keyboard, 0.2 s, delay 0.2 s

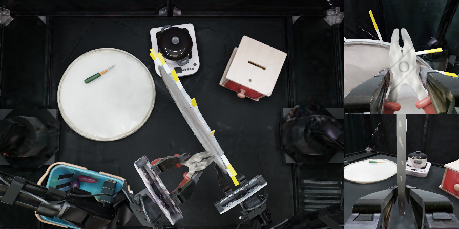R 148 708 -81, -52 15 84, 85 -2 53, 10. L 49 537 -65, 84 -2 54, 55 4 -84, 35. Camera 857, 1 100 9, 100 -1 0

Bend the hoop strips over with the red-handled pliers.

R> x10 L> a3 r3 w6 k2 l1 x35
